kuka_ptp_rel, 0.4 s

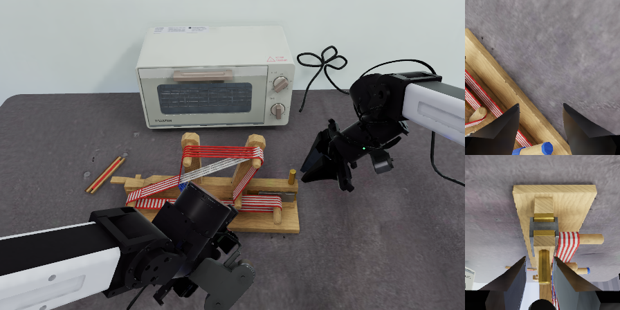R joints 9 123 104 -58 -39 109, 438 -126 106, 6 65 -75, -99 11 1, 23. L joints -45 87 53 -23 -10 97, 285 55 79, 49 -27 -83, -51 68 -52, 40. Camera -38 32 606, 73 -3 -69, -3 -100 0

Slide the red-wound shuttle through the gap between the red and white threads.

R: PTP_REL {A1 0.11, A2 -0.03, A3 0.11, A4 -0.21, A5 0.13, A6 0.25}
R: GRIP(23.7)
L: PTP_REL {A1 16.25, A2 -4.32, A3 -5.95, A4 3.13, A5 9.25, A6 -15.28}
L: GRIP(40.0)
